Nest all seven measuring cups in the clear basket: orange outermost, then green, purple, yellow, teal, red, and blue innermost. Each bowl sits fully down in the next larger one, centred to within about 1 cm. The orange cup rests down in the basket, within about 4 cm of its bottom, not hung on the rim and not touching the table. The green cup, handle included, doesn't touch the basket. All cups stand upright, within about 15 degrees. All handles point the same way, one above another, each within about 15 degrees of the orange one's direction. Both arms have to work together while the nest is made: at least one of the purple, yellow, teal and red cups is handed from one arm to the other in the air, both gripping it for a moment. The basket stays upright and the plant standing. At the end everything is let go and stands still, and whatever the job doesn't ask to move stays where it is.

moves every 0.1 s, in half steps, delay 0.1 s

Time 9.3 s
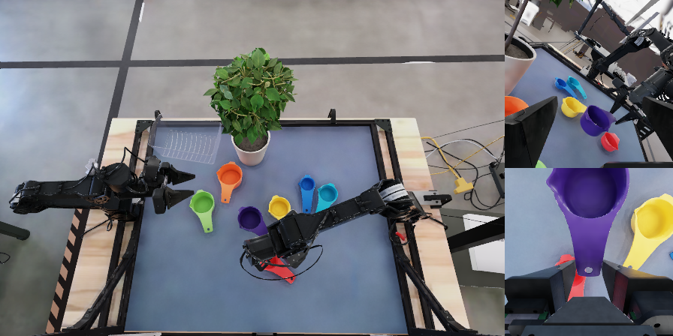C565 R516734298481596520572499570030 L464702329599511509514440421080

L530484481454502525500
L535486478452500527500
L539490479449496530500
L543492476446494532500
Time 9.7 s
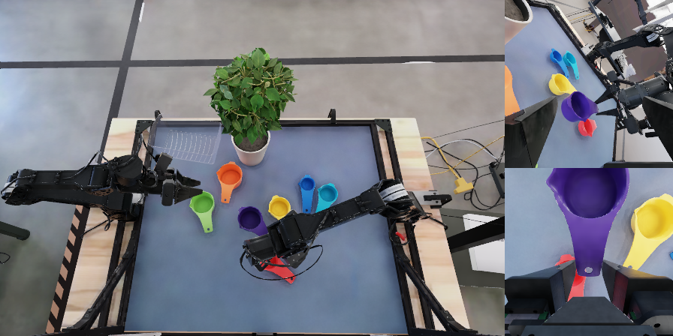C565 R516734298481596520572499570030 L470698326595530501526421444080

L548496475446492533500
L550502476447488538500
L552506474449484538500
L554512475449482538500
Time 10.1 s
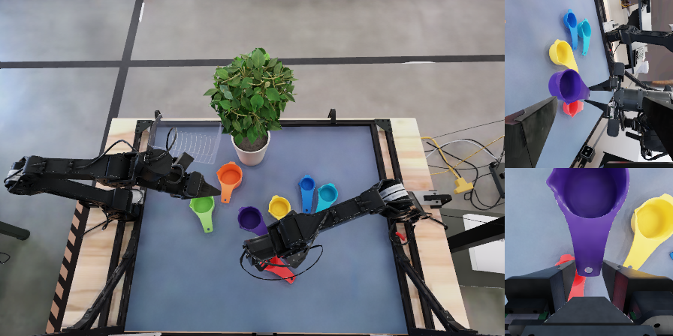C565 R516734298481596520572499570030 L480699321584553492550416478080

L557518473451480539500
L557522473454476542500
L555528473456474542500
L552534474458472541500
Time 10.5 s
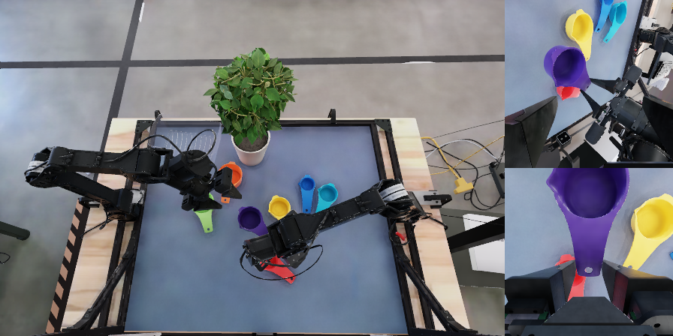C565 R516734298481596520572499570030 L491702315569570484572432514080

L550538474463472540500
L546540475467472539500
L541542476470472538500
L537544479474472537500
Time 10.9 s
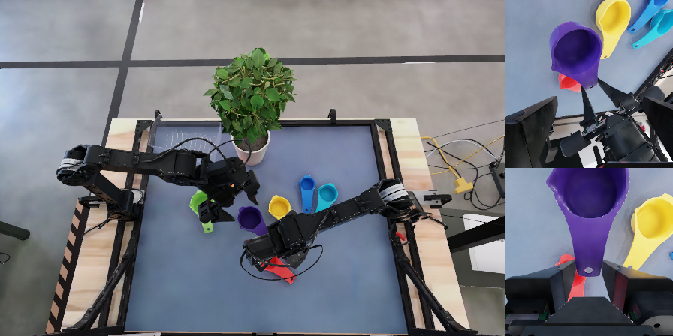C565 R516734298481596520572499570030 L501710310552582477581461543080

L533542477479474534500
L528540480482476530500
L523536483483478527500
L518534486488480524500
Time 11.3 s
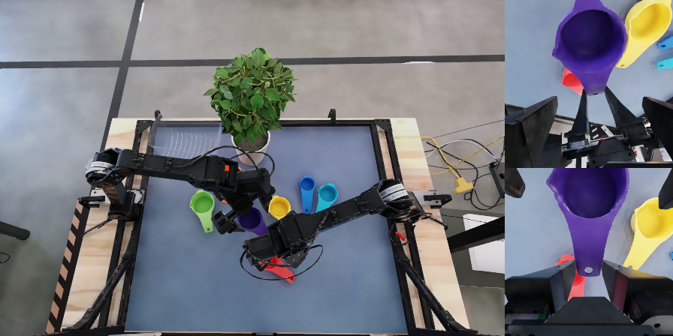C565 R516734298481596520572499570030 L507718306537589473578487562080

L513526489491484518500
L508520492495490513500
L505512495496494507500
L502506499
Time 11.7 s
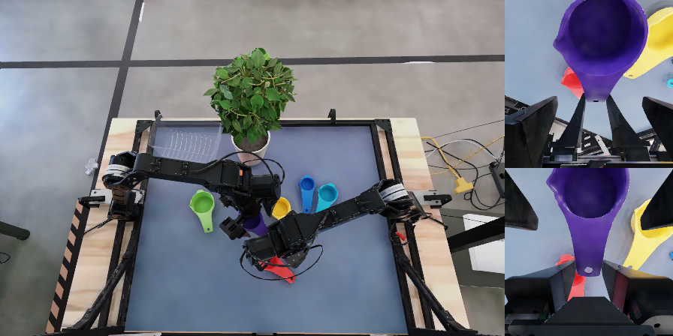C565 R516734298481596520572499570030 L509722304530591471572499570080

hold
hold
hold
hold
L500504500500500500472
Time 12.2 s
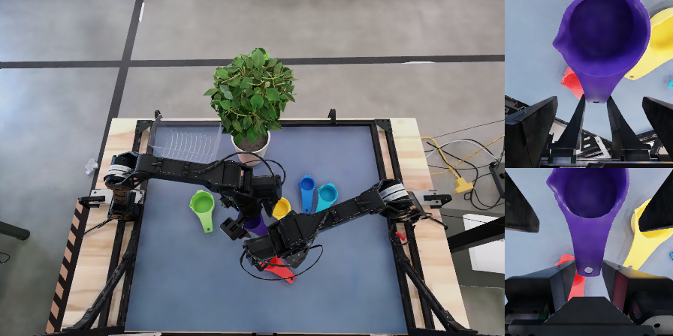C565 R516734298481596520572499570030 L510723304529591471571500570080

L502504501500500500472
L505518497499502502482
L508524494
L508526494
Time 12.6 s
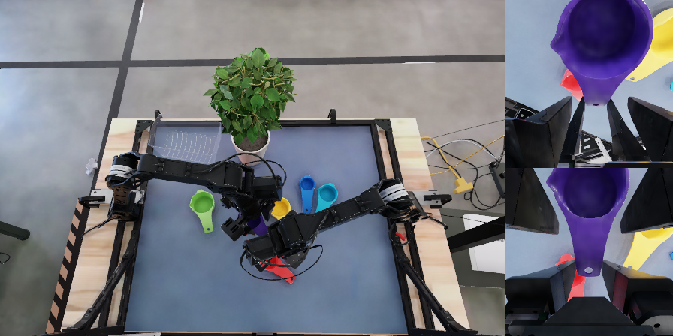C565 R516734298481596520572499570030 L510725304528591470571501570052

L505516497
L503512497
L503512495
L503514495
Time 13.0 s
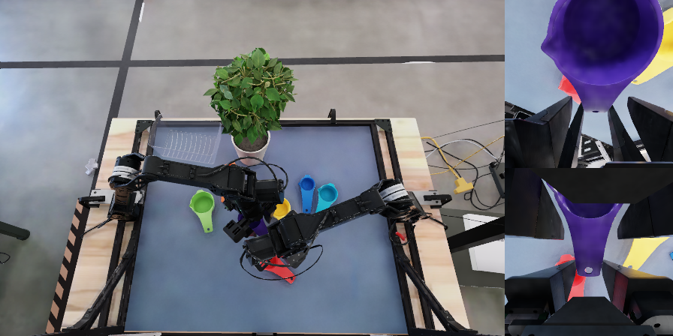C565 R516734298481596520572499570030 L511728303528591470572501569052

L503510497
L502510499
L503508497
L503510497
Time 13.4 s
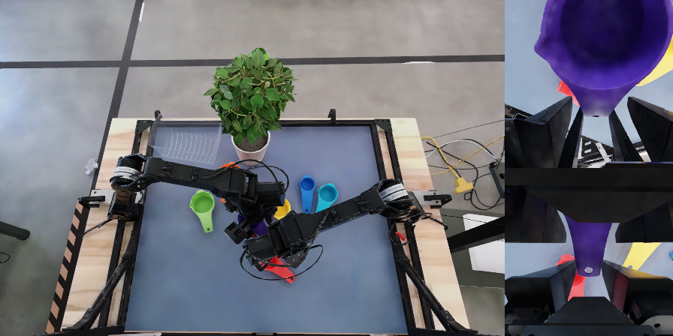C565 R516734298481596520572499570030 L512730303528591470572501569052

L501508496
L500506500500502500460
L500502500500502500460
L500500500500500500460
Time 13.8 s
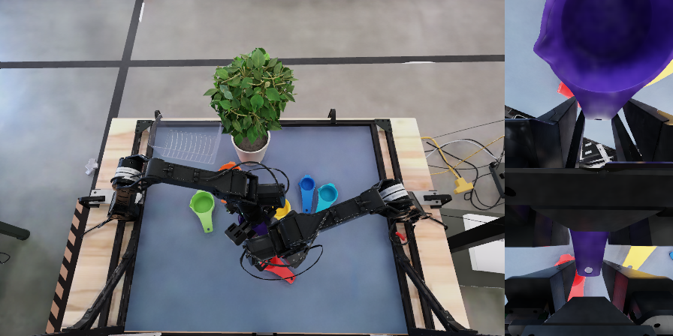C565 R517734298482596520572499569030 L512731302528591470572501569042

L500500500500500500460
L500500500500500500460
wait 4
R498498499500500500529
R500500500501500498529
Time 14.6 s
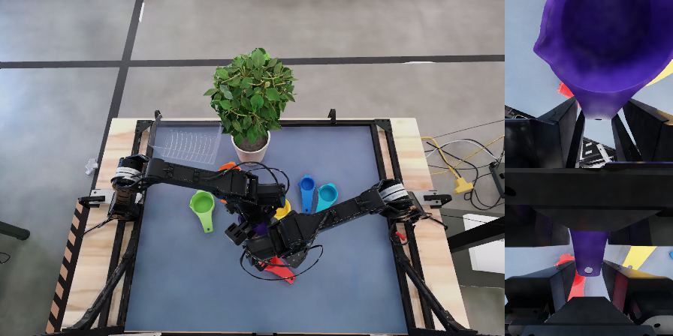C565 R517734298482596520572499569031 L512731302528591470572501569042

R498498499500500500525
R502502501500500500506
hold
hold
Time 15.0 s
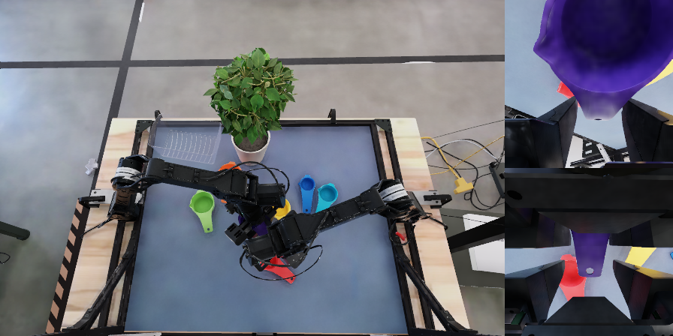C565 R516734298481596520572499569058 L512731302528591470572501569042

hold
R511470497
R522444493500504500500
R536436495496510499500
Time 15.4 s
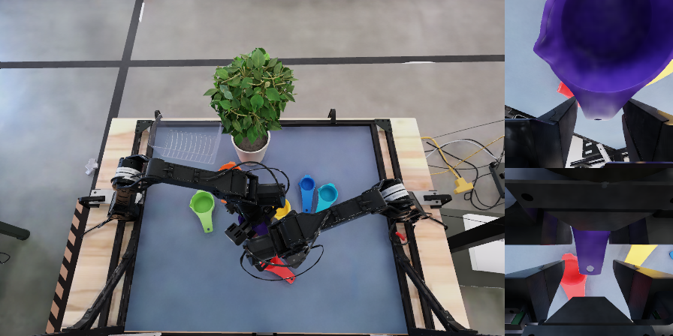C565 R517731297481596520572500569058 L512731302528591470572501569042

R549442502494514500500
R532472502496510501500
R510492501
hold
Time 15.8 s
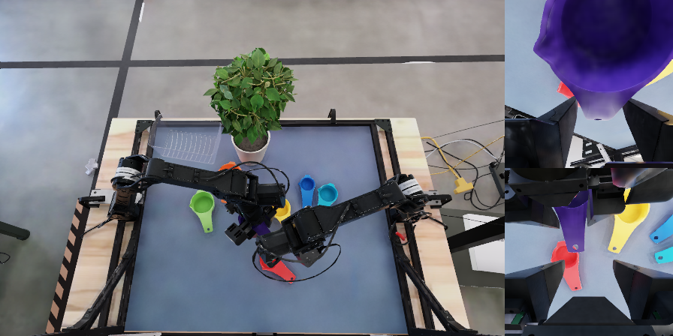C565 R524721297482597519577501564058 L512731302528591470572501569042

hold
hold
L495500505502502501490
L475500516502508501490
L447502528503516503490
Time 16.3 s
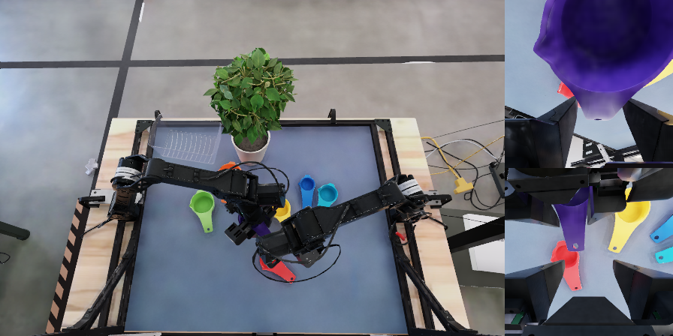C565 R524721297482597519577501564058 L511731303528591470573501568042

L423502540505524503490
L405502541505530503490
L389506544503534505490
L385508536501536504490
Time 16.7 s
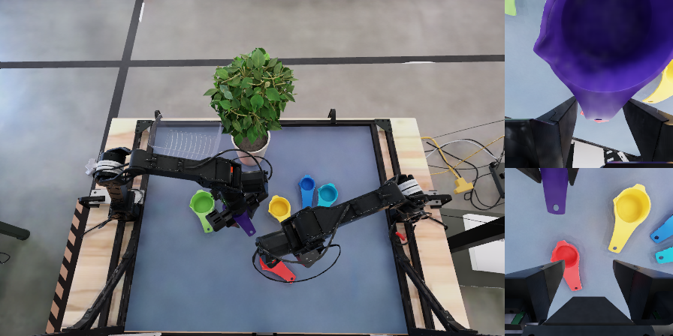C565 R524721297482597519577501564058 L495731310520592468584500555042

L385510528499534502490
L391512521498532501490
L405512515496528501490
L428508508496520499490
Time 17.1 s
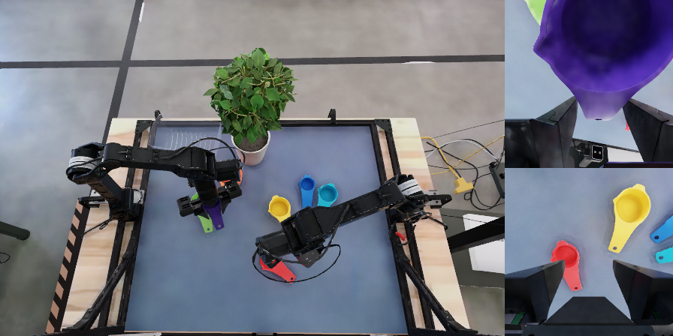C565 R524721297482597519577501564058 L473733316511592463594502534042

L456506503498512499490
L484502500
hold
hold
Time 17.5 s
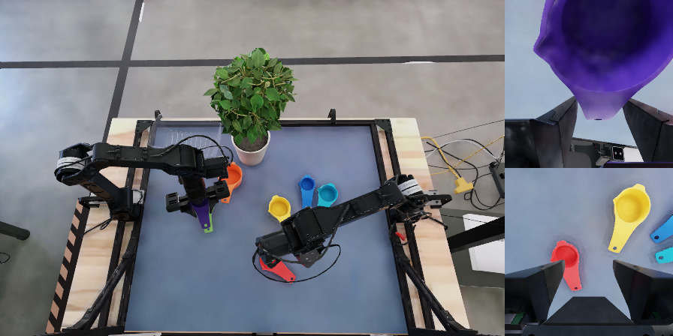C565 R524721297483597519577501564058 L466734317509592461596502527042

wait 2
L500516500
L500532500502498499490
L499544502
L501546502
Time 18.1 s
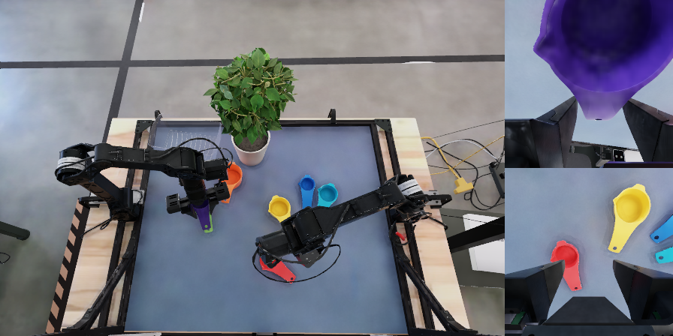C565 R524721297483597519577501564058 L466738317509592462596501527042

L500540500
L501532498
L500522500
L498516499
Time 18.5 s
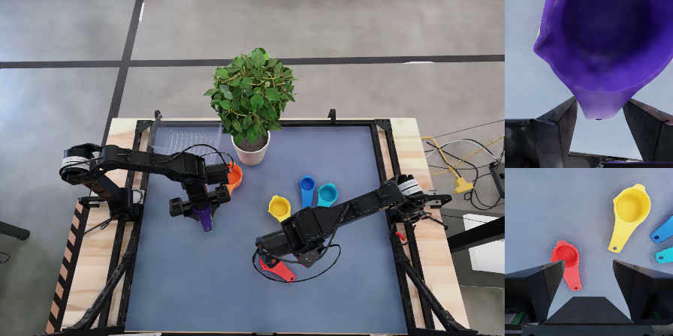C565 R524721297483597519577501564058 L466745317510592462596501527042

L498508499500500500514
L498504501
hold
L500502500500500500493
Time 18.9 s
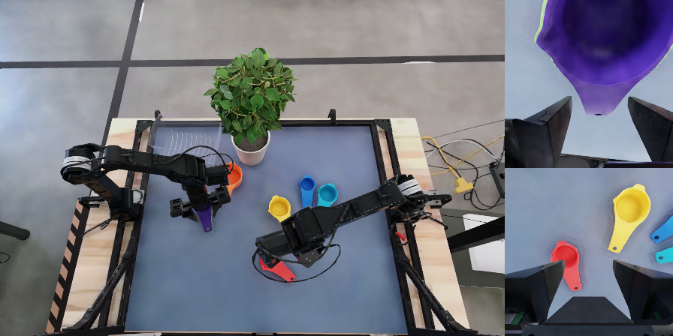C565 R524721297483597519577501564058 L465746317510592462596501527053

L500502500500500500491
L500500500500500500494
hold
hold
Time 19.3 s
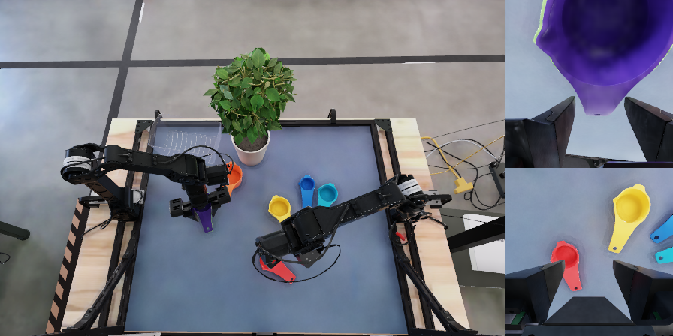C565 R524721297483597519577501564058 L466746317510592462596501527046

hold
L500478500
L498456499
L500442500
L498442499
L500466500
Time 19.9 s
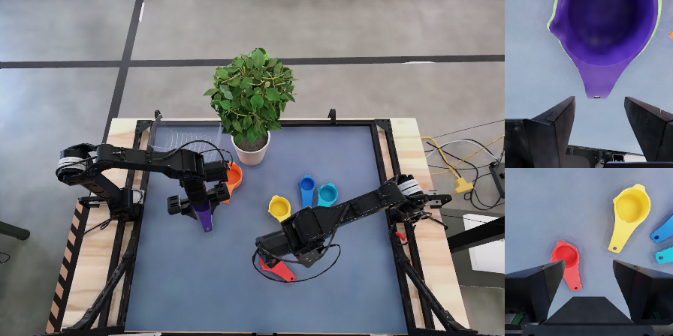C565 R524721297483597519577501564058 L465738317510592462596501527046

L500488500
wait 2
R501500502498504499500
R511508515496512499500
R519516530494524498500
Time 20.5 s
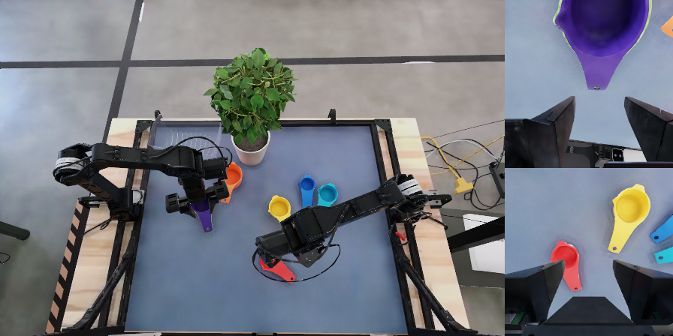C565 R525722298483597519578501563058 L465735317510592462596501527046

R532526543490536497500
R542530552488548497500
R553538557486554496500
R561542559485560496500
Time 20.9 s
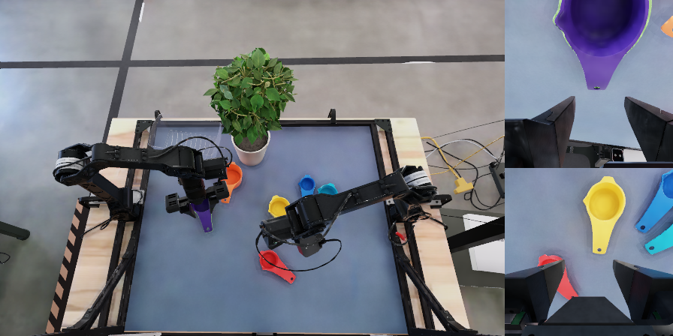C565 R532727307489598517592503539058 L465735317510592462596501527046

R570546557485562496500
R577548553485564496500
R579548547486564496500
R577546539489560495500
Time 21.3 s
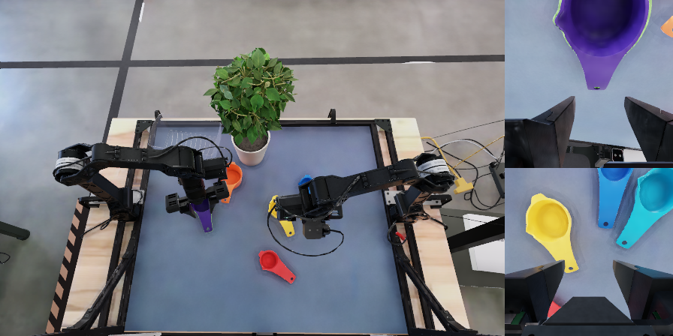C565 R546735318498599511600503496058 L465735317510592462596501527046

R572542531489552495500
R562534522491544496500
R548526514493534496500
R529514509496520499500
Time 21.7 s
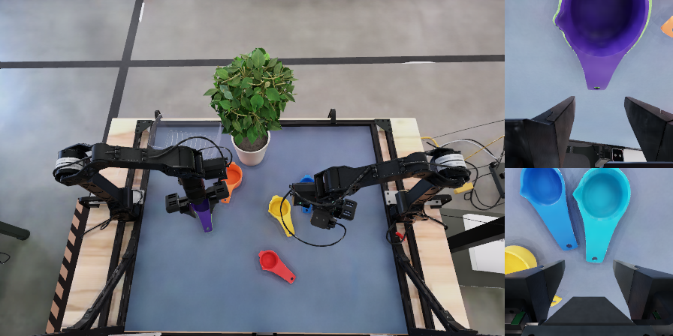C565 R560743324504600505593498462058 L465735317510592462596501527046

R512506503498508499500
hold
hold
hold
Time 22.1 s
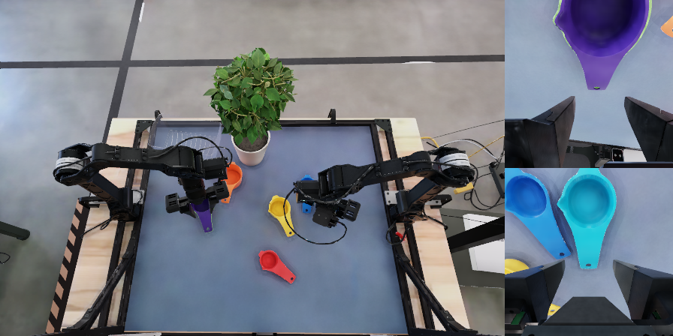C565 R562744325504600503590498457058 L465735317510592462596501527046

hold
R500510500500500500495
R500522500500500500495
R502530501
R500530500
R500530500
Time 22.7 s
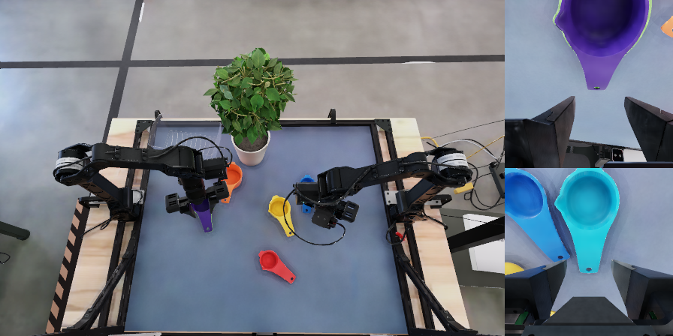C565 R562748324504600503590498457053 L465735317510592462596501527046

R500530500
R502528501
R502518501
R502512501
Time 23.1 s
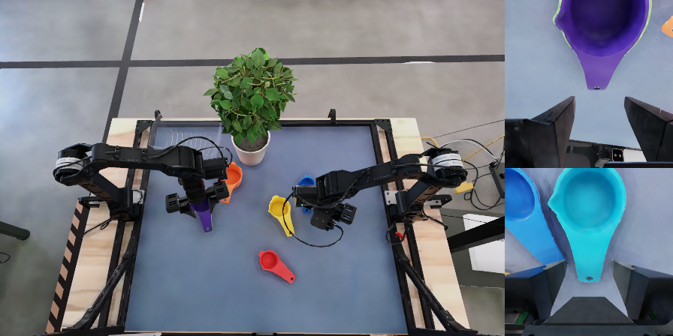C565 R562753324504600503590498457053 L465735317510592462596501527046

R502510501
R500508500500500500460
R500504500500500500460
R500500500500500500460
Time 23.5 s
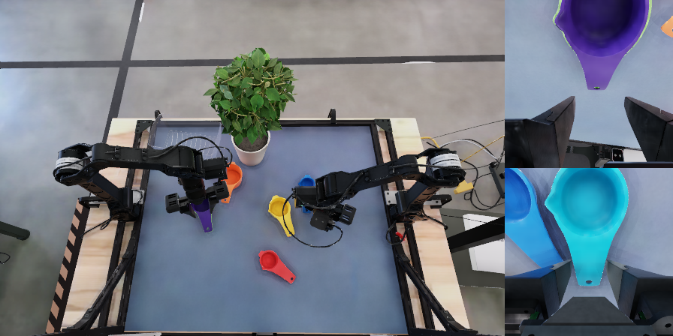C565 R562755324504600503590498457037 L465735317510592462596501527046

R502500501500500500468
R500500500500500500468
R502500501500500500468
R500478500
R501456502
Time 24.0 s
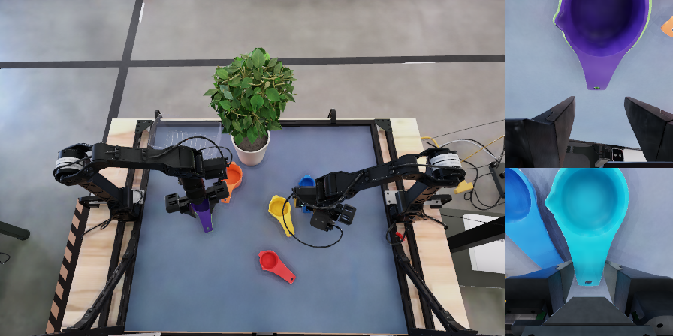C565 R562755324503600503590498457033 L465735317510592462596501527046

R498442499
R500442500
R498464499
R500488500
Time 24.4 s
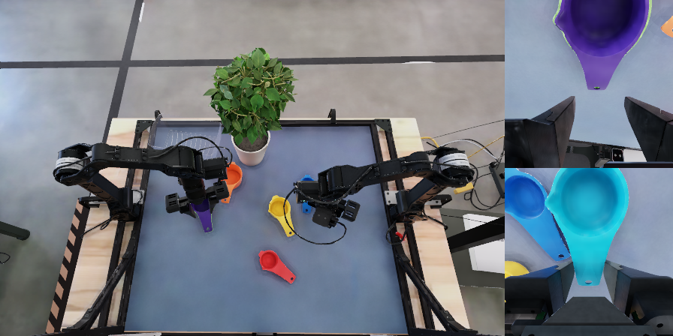C565 R563745325504600503590498456033 L465735317510592462596501527046

hold
hold
hold
R492496498500494500490
R473492491500480500490
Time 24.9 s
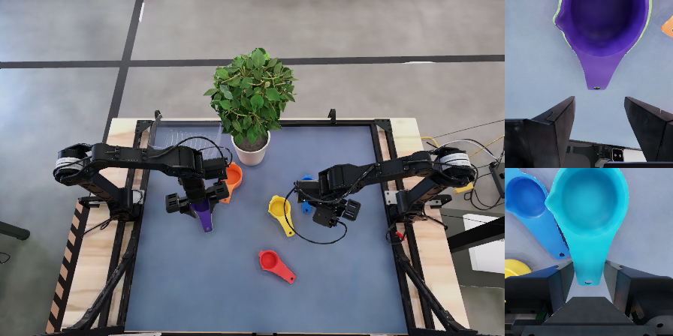C565 R562744325504600503590498457033 L465735317510592462596501527046

R449488483499462502490
R428486475498448501490
R417486468498438501490
R414488463498434501490
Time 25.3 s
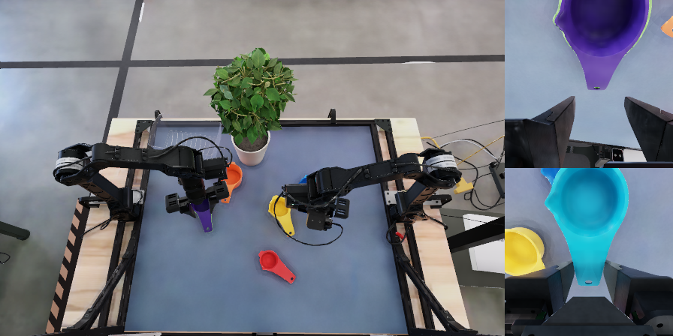C565 R551742321502600503599498483033 L465735317510592462596501527046

R417492460498434501490
R427498462498440501490
R444500469498452501490
R466500479500472500490
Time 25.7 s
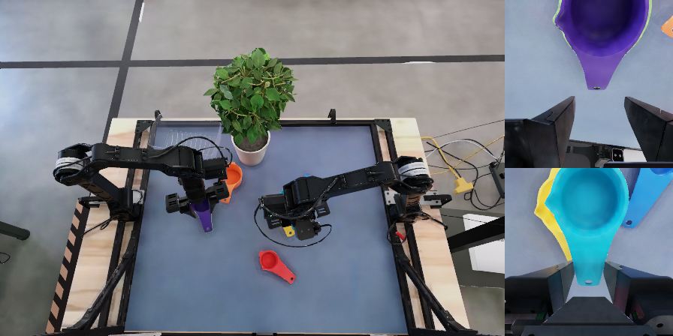C565 R536741314502600501596498527033 L465735317510592462596501527046

R486500492500490500490
hold
hold
hold
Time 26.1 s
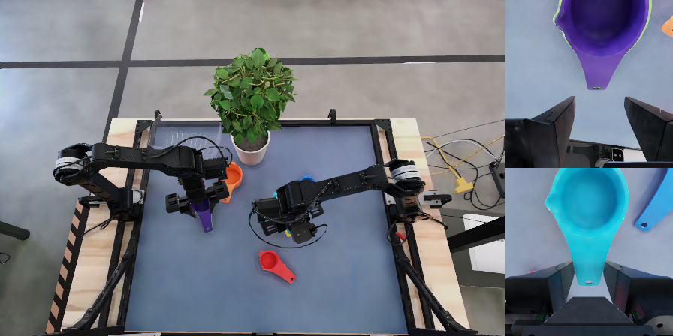C565 R533741312501600500594499534033 L465735317510592462596501527046

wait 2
R500512500
R501524498500498500490
R499530498
R499530498
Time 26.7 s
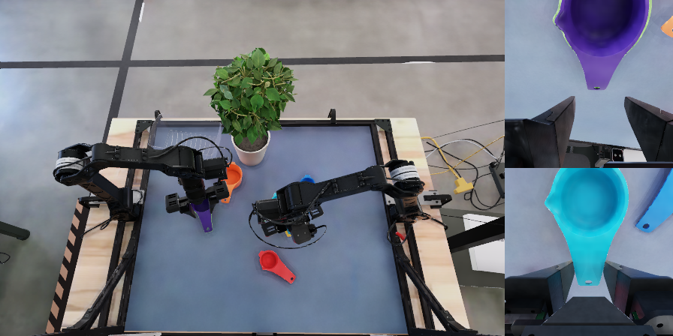C565 R533744312501600500594499535033 L465735317510592462596501527046

R500528500
R500522500
R500516500
R498506499502500501514
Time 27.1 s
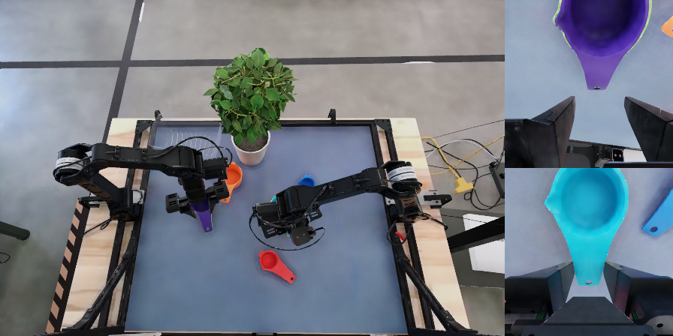C565 R533749311501600500594499535033 L465735317510592462596501527046

R500502500502500501514
R500500500500500500513
hold
hold
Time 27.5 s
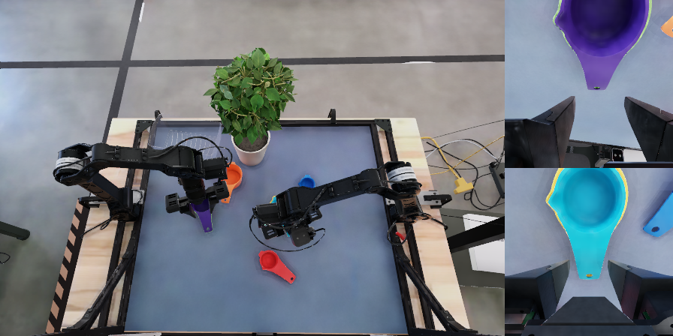C565 R533750311502600501593498536046 L465735317510592462596501527046

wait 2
R514474502502504501500
R530448506506508500500
R546442508508514500500
R558452509511518499500
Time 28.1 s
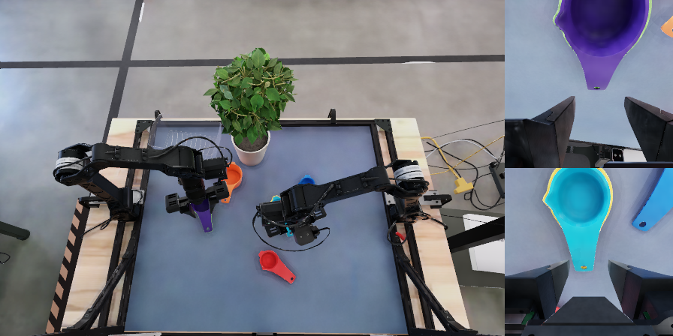C565 R537743312501600503595498532046 L465735317510592462596501527046

R538476506506512500500
R514492502
hold
hold
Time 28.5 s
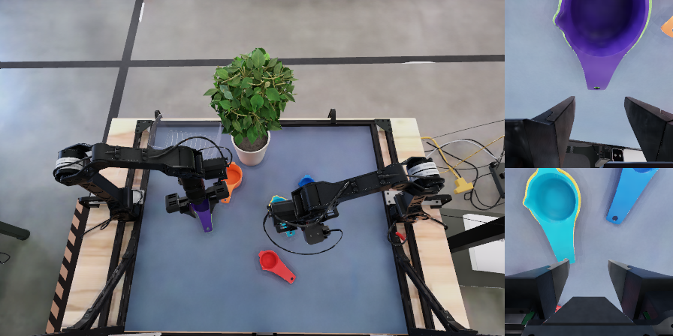C565 R543739313502600507597496525046 L465735317510592462596501527046

hold
R508512525506512500500
R529538578522538502500
R551558621536558505500
R551548604531552506500
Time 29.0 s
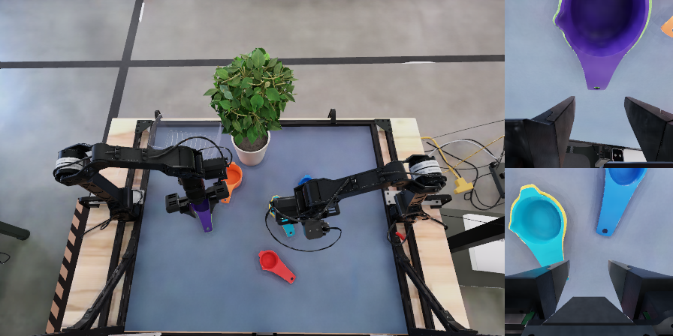C565 R547743322503599516599496510046 L465735317510592462596501527046

R529520549515524504500
R506504510504506501500
hold
hold
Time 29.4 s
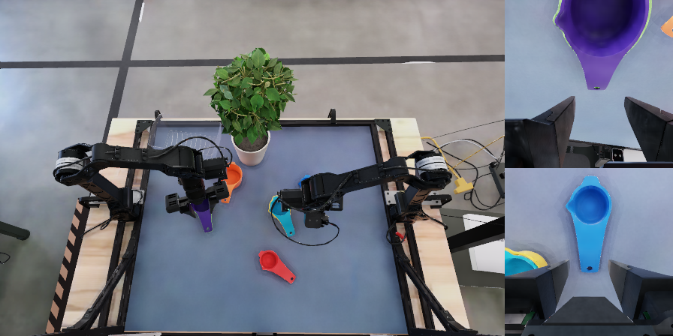C565 R551747332503596526600498493046 L465735317510592462596501527046

hold
hold
hold
R499510502500500500512
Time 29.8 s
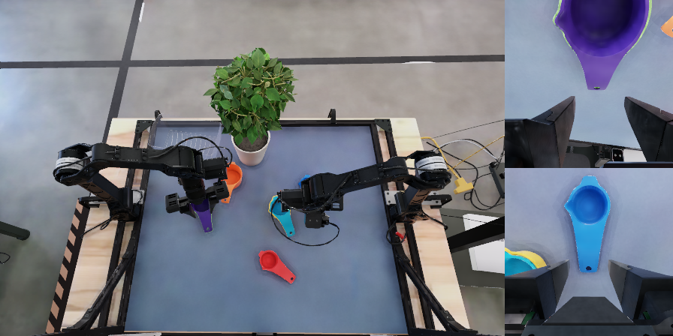C565 R551747332504596526600498493046 L465735317510592462596501527046

R499520502500500500512
R499528502498498499507
R499528502
R501530502
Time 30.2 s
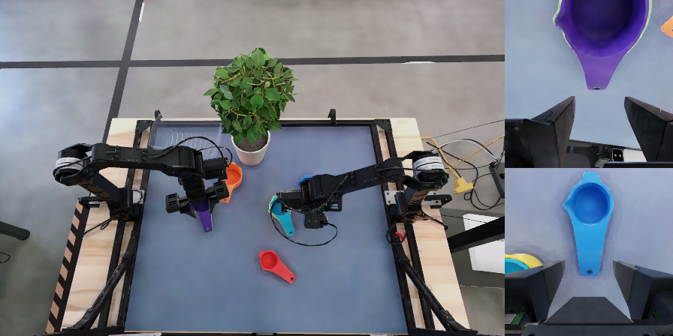C565 R551751332504596526600498493058 L465735317510592462596501527046

R501530504
R501530504
R501522502
R503516503
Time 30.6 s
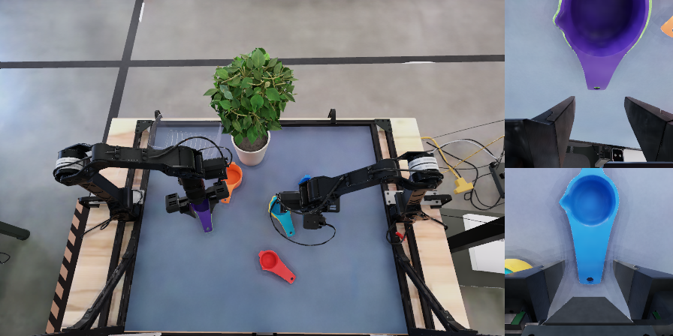C565 R551756333504597526600498493058 L465735317510592462596501527046

R502508501500500500460
R500502500500500500460
R502500501500500500460
R500500500500500500469
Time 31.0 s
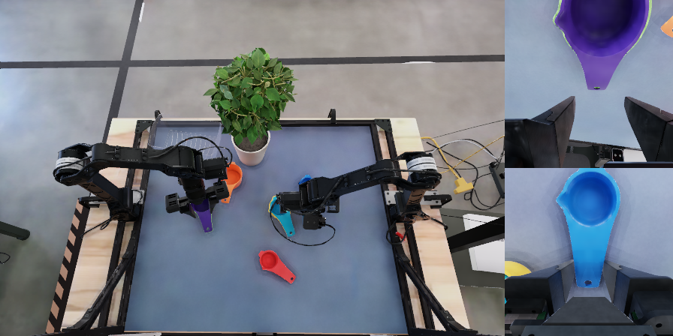C565 R551758333504597526600498493032 L465735317510592462596501527046

R502502501500500500470
R500500500500500500470
R498460485500494500490
R492420469500490500490
R483404452500484500490
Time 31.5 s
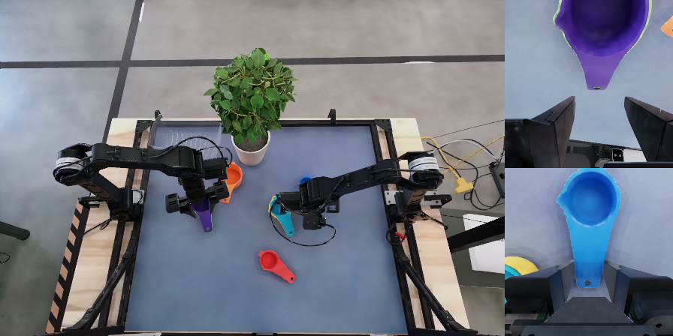C565 R550753331503597526600499495032 L465735317510592462596501527046

R481408445500480500490
R489446464499486502490
R497482489
hold
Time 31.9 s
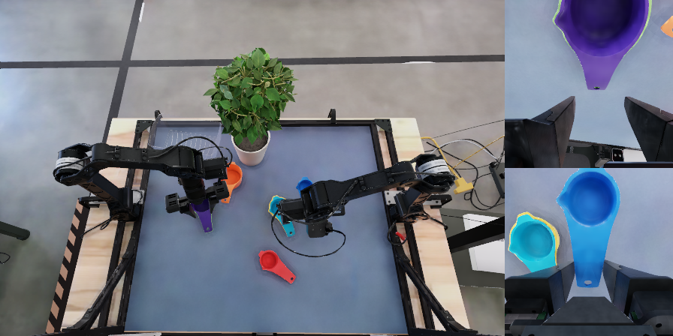C565 R548739323500597526600498505032 L465735317510592462596501527046

hold
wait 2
R486502484500490500490
R455508435502460501490
R424516371506426502490
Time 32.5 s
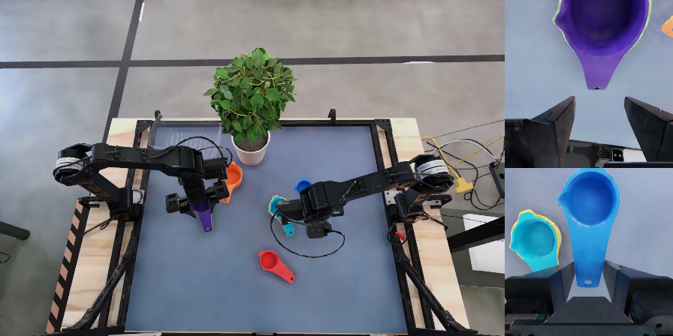C565 R546740321499597525599498511032 L465735317510592462596501527046

R417524317509402504490
R433528295511400505490
R460528312509412504490
R482522371507442504490
